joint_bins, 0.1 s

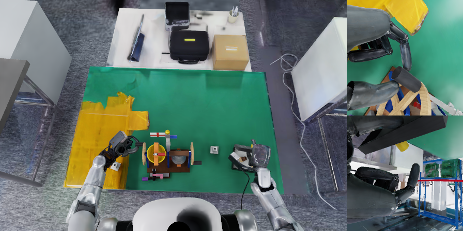R joints -1 -38 19 -89 56 -22 21, 429 -403 148, 69 -11 -72, 70 -17 69, 56, tips 82 124 76, 42 145 147, 26 99 68, 2 107 71, -20 113 68. L joints -26 20 -23 -62 20 -29 3, 452 183 145, -4 -98 -21, -100 2 9, 20, tips 48 -127 84, 7 -126 145, -8 -97 68, -29 -99 69, -49 -98 67. Camera 79 14 1326, 41 -2 -91, -3 -100 1

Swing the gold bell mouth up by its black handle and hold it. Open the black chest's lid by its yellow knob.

120 129 129 134 126 131 125 149 128 128 128 128 128 128 128 128 128 128 128 128 128 128 128 128 128 128 128 128 128 128 0 128 128 128 128 128 128 128 128 128 128 128 128 128 128 128
